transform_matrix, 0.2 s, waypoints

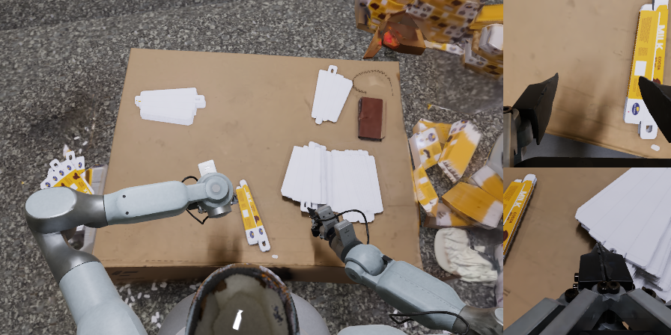R 412 -190 121, 66 38 -65, 50 -86 0, 0. L 404 97 158, 15 4 -99, 31 -95 1, 67. Camera 70 0 1389, 35 0 -94, 3 -100 1
right matrix: 0.561 0.502 0.658 0.412 0.324 -0.865 0.384 -0.190 0.762 -0.002 -0.648 0.121; gripper: 0.000
left matrix: 0.939 0.310 0.146 0.404 0.308 -0.951 0.041 0.097 0.152 0.007 -0.988 0.158; gripper: 0.067

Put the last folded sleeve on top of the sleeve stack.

done
